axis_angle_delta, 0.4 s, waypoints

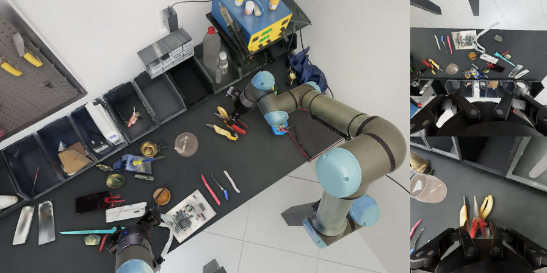R 579 -146 51, 6 33 -94, 46 -85 -26, 58. L 379 360 432, 48 -2 -87, -1 100 -2, 87. Camera 259 194 1305, 24 -15 -96, -53 -85 0

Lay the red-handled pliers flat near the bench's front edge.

right position: 0.0 0.5 -1.2; rotation: 0.02 0.16 -0.99 0.3; gripper: 1.8
